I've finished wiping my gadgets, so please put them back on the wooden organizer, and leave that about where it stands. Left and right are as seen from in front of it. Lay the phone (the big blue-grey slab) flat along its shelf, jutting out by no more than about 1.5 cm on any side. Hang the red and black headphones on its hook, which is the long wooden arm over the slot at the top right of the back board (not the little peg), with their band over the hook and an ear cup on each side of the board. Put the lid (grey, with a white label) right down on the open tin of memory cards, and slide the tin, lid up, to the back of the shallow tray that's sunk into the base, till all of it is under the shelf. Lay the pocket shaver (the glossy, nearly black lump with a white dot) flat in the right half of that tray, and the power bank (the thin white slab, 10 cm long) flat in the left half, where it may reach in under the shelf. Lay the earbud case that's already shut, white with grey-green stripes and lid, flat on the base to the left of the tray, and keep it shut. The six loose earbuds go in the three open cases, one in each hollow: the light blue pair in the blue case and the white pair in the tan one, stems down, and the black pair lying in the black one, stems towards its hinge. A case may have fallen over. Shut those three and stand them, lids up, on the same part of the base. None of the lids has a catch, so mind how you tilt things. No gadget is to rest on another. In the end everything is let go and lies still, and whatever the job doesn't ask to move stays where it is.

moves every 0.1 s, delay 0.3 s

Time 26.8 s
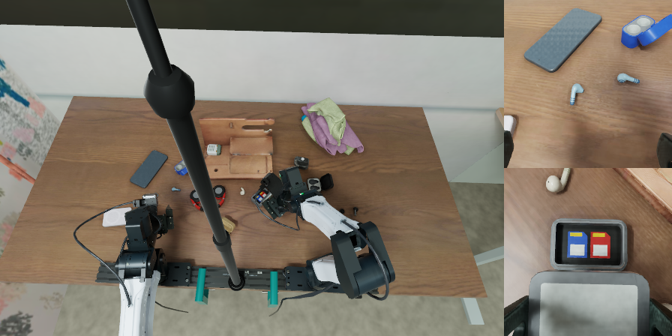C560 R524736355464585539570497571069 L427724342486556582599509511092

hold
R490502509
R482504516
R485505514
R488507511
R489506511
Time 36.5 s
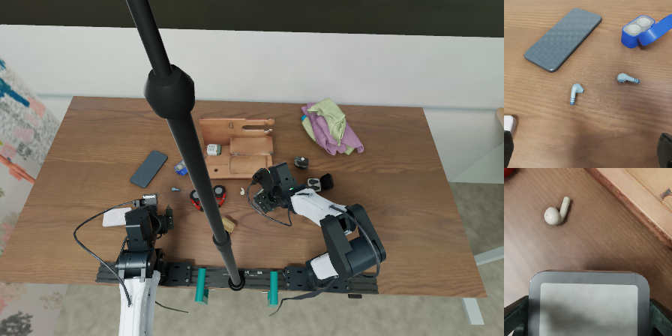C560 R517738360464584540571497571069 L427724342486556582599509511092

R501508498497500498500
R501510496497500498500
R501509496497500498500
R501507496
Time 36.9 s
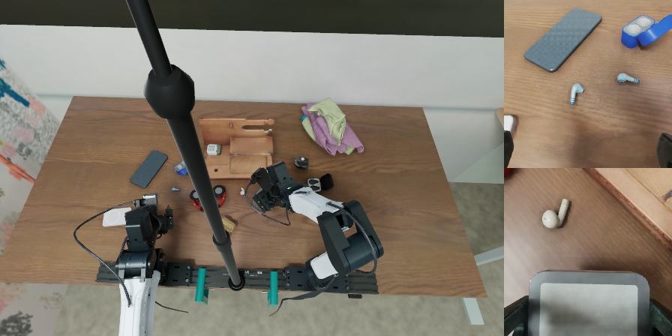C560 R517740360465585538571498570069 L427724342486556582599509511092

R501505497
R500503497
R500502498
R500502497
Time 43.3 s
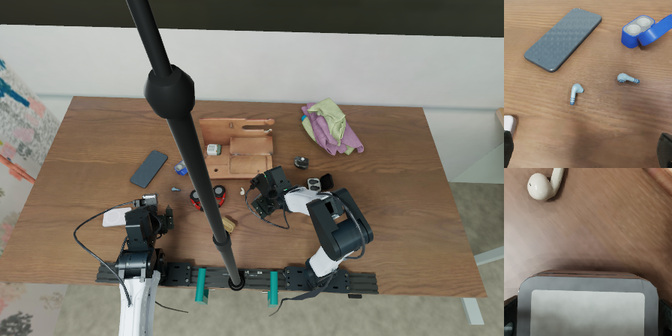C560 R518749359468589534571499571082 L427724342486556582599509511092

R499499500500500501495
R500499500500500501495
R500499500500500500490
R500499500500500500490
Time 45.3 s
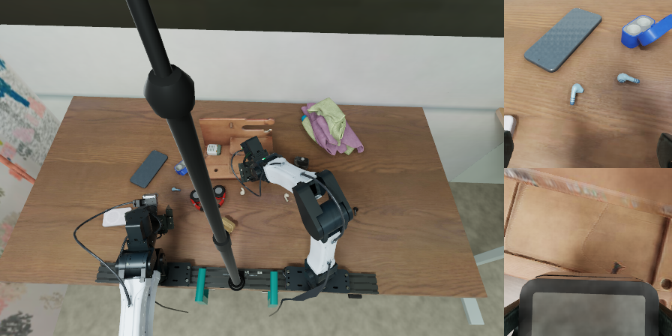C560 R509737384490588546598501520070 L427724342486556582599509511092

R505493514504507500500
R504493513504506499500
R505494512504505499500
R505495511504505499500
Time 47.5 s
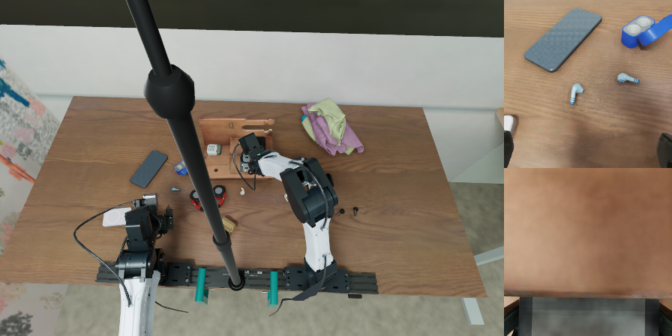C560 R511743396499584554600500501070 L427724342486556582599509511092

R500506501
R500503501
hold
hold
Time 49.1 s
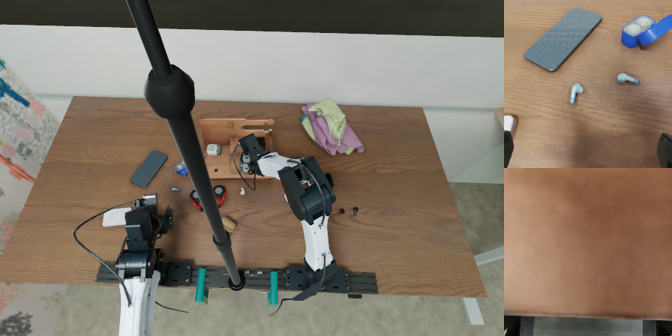C560 R511745398500584555600499503077 L427724342486556582599509511092

R492490469498497500500
R495485465498498500500
R497478467
R500473475506500503495
R503474477510501504495
R503480471515501504490
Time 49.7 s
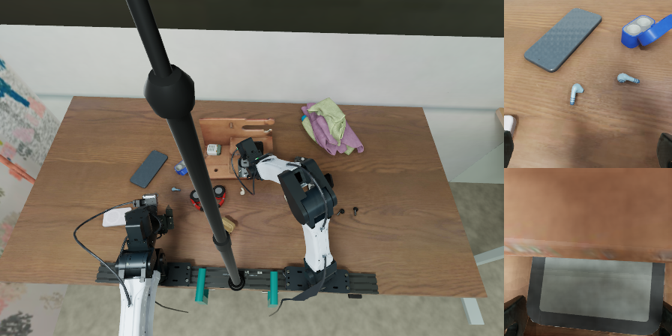C560 R510745391500585552600497506077 L427724342486556582599509511092

R505484466517502503490
R506494466516502501490
R507501471515503501490
R513508492509505499490
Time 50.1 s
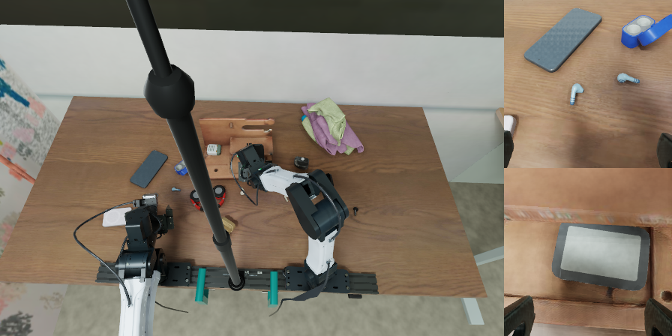C560 R509738385495577563600500507067 L427724342486556582599509511092

R518511509503507498490
R514508512501506498490
R510508506499504498490
R502500502501501500490
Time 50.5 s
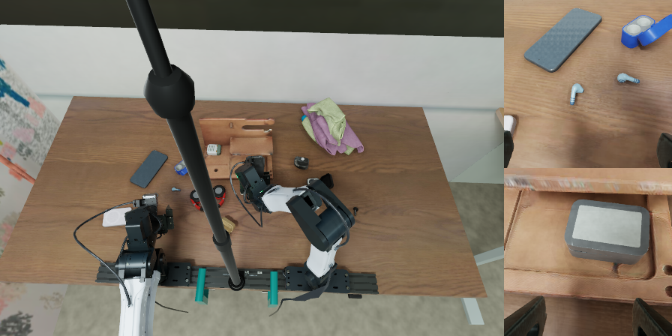C560 R509738380495567574600501506052 L427724342486556582599509511092

R500497502501500501492
R501498501501500500495
R501499501
hold
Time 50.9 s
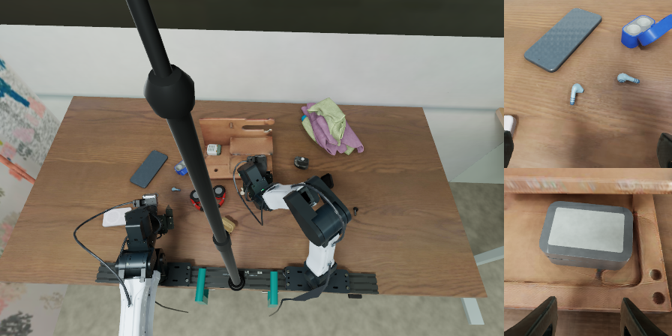C560 R511741382498567574600499503038 L427724342486556582599509511092

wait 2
R500503504
R499508508
R498513511
R497516512498500500500
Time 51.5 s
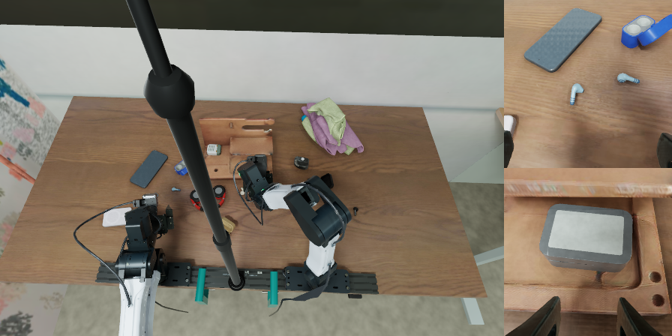C560 R511740383498566575600499503035 L427724342486556582599509511092

R498511514
R498507515
R498504516
R497504515498497501500
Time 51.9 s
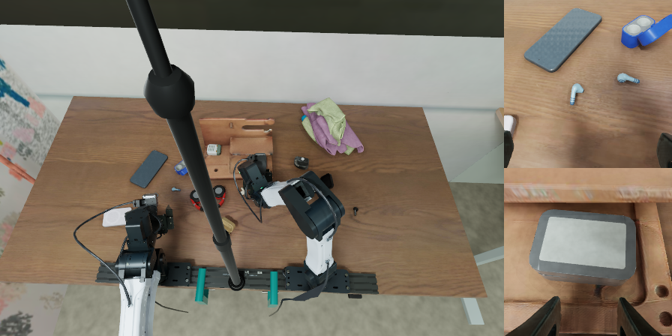C560 R512744386500566575600499501035 L427724342486556582599509511092

R496504515498497501500
R496503516498497501500
R496504515497497500500
R496505512497497500500
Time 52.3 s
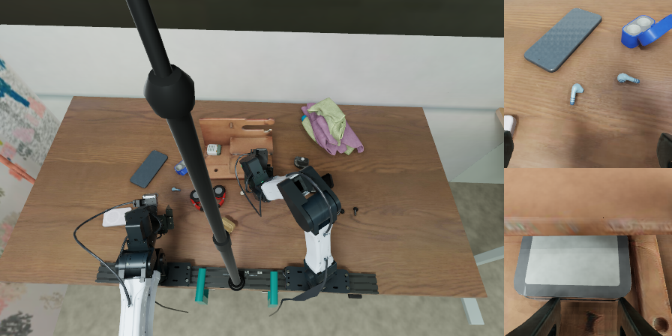C560 R513744392501566575600498500035 L427724342486556582599509511092

R496506509497497501500
R496506506497497501500
R496505506498497501500
R495505506498497501500
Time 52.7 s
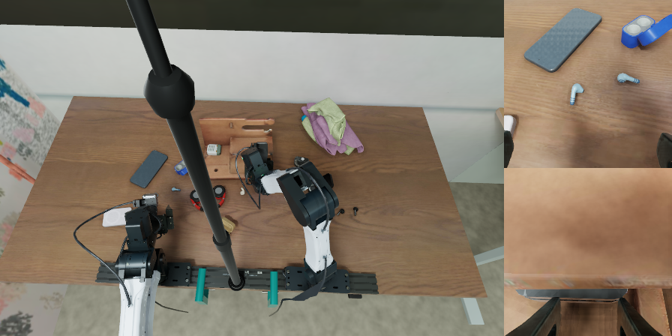C560 R513744398501565576600498500035 L427724342486556582599509511092

R495505506498497501500
R495504506498497501500
R496503503498498502500
R496502502499498502500
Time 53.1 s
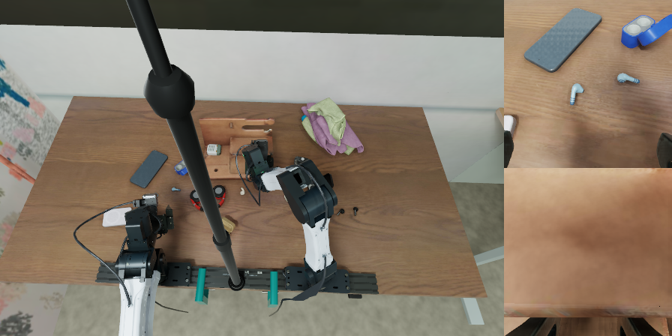C560 R514744401501565576600498500035 L427724342486556582599509511092

R496501502
R496501502
R496501502
R496501502
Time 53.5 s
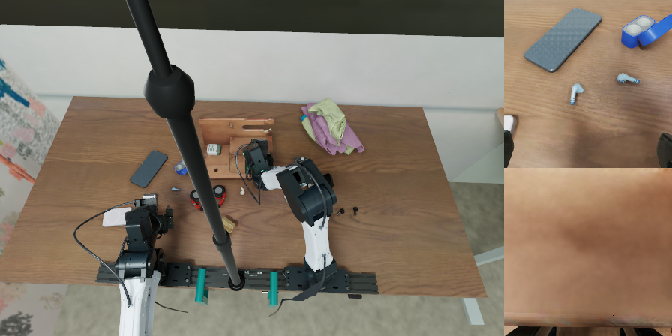C560 R514744402500566575600498501035 L427724342486556582599509511092

R496501502
R497500501
R498499501
R498499500
hold
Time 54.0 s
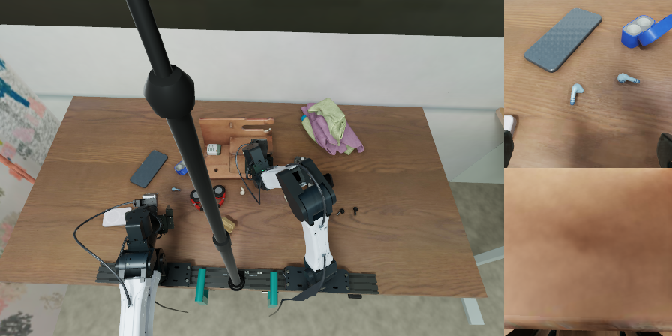C560 R513745402499566575600499502035 L427724342486556582599509511092

hold
R496493481500499500500 L486499499499486496500
R492488462500498500500 L473498499498472493500
R497480454 L462502499497459490500
R501472455 L457503500498452489500
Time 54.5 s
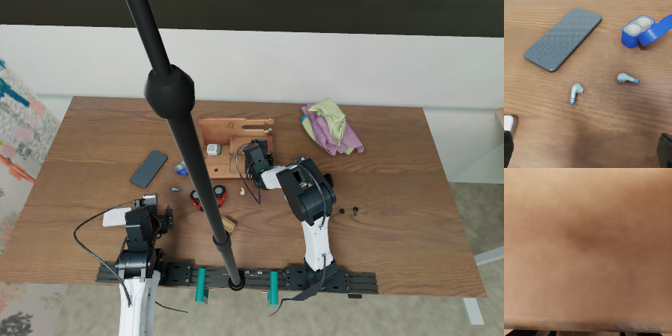C560 R513745402498567575600500502035 L427724342485556582599509512092

R531467455502504500500 L452501497500446489500
R558467449501507500500 L450500494501442489500
R573472441501507499500 L454496494501442490500
R574476441503506500500 L457494496502442492500
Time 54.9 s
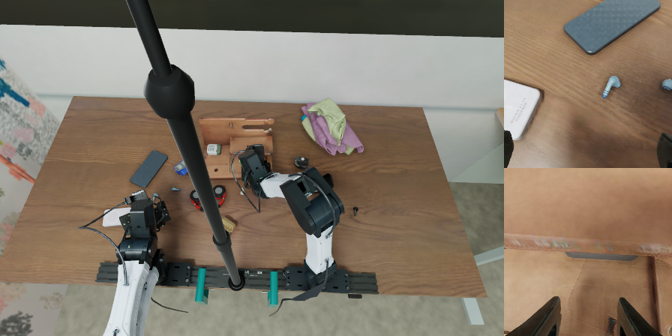C560 R510739391494567574600501507035 L418729343464566566589503546092

R569483438503503499500 L462490500503444493500
R566488437502501498500 L464489501504445493500
R562489438503500497500 L464493506505446494500
R558489439504499497500 L464499510505448494500
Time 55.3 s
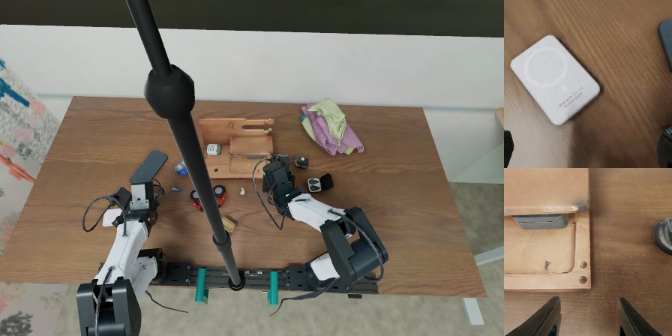C560 R531726373499564577600502499035 L405732342444577531552503586092

R549489438505498496500 L474510507505464497500
R540488437506497495500 L485516503506481501500
R518496461505494496500 L494511500505492502500
R499502485503491497500 L498508495501496501500
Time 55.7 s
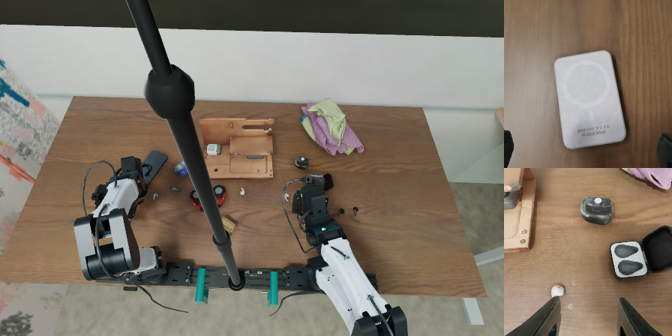C560 R554718352506560580600501491035 L394732344444583497501505600092

R489508497499490498500 L499507491498497500500
R492510497498494499500 L499506492498498500500
R496510497498496499500 L498505493498498500500
R497510497498498500500 L499505492498498500500
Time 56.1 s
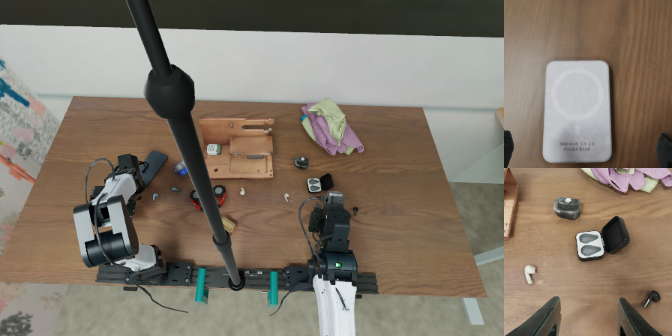C560 R563713340509554584600498490035 L392734346444582496491499600092

R497510497497498500500 L499504494
R499511498 L499502496
R500509499
R500505499
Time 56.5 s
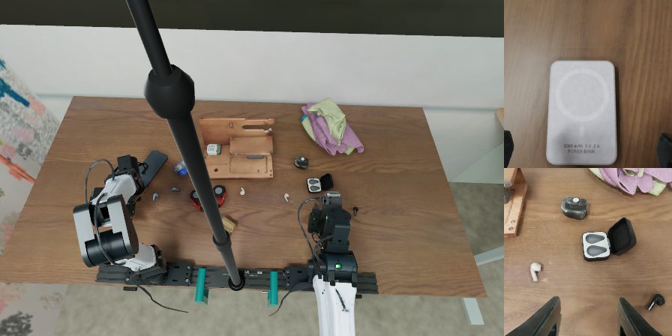C560 R561714339506554584600498494035 L392736345444583495490500599092

R500502500
hold
hold
L496510500
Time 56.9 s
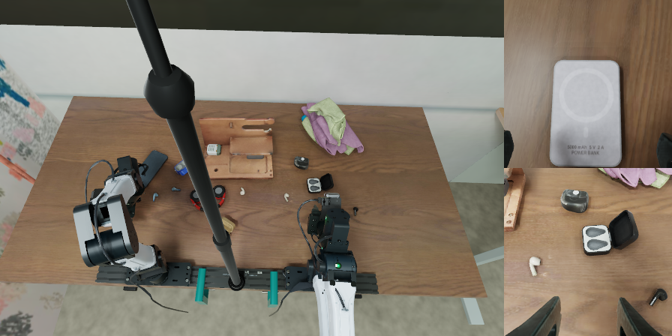C560 R561716339506555583600498494035 L392736344444583494489500599092

L494518500
L495522497
L496519496497502499500
L497514498497502500500
L498511499497503500500
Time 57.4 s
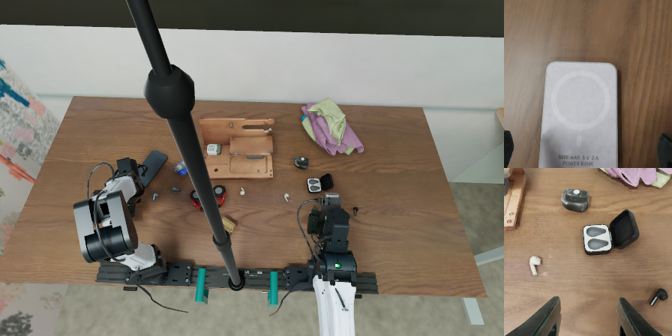C560 R561716339506556583600498495035 L390741345443582495487498599092

L498509499498502500500
L497508499
L497507499
L498508499498502499500
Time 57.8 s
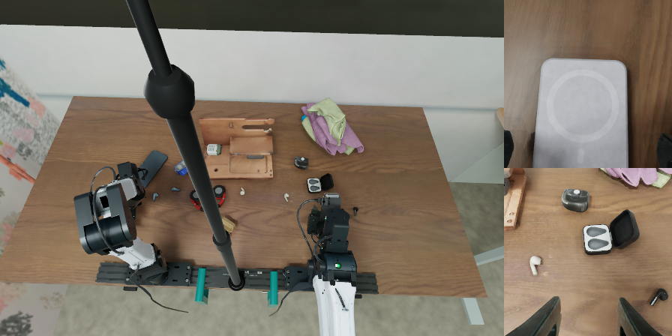C560 R561716339506556583600498495035 L389745345443582494487498599092

L498508499498503499500
L499506499498503499500
L501503499498503499500
L501501500498502499500
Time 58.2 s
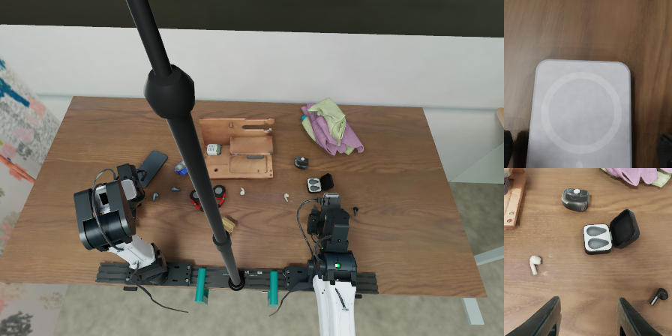C560 R561716339506556583600498495035 L388747344443582494487498599092

hold
hold
hold
hold
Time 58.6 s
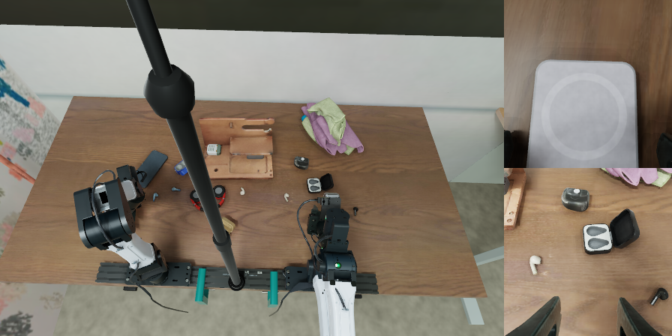C560 R561716339506556583600498495035 L388748344443582494488499599092

hold
hold
L500499502
L500499503
L500499503
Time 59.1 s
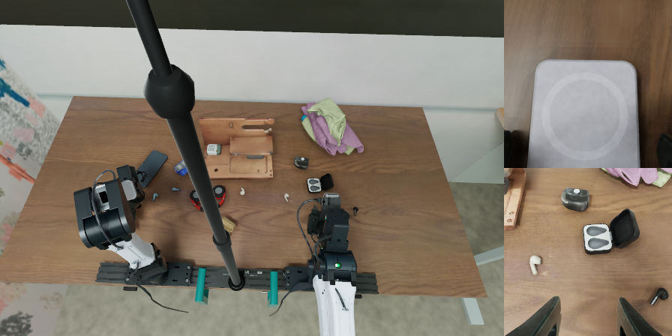C560 R561716339506556583600498495035 L388749344443582494489500599092

L500499503
L500499503
L500499503501500500492
L500499503501500500492
L500499503501500500484
L500499502501500500484
L500500501501500500484
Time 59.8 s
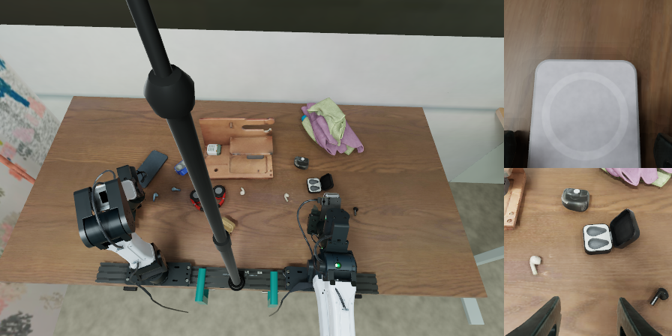C560 R561716339506556583600498495035 L388749344443582493489500599086

L500500501501500500484
L500500500500500500484
L500500500500500500484
L500500500500500500492
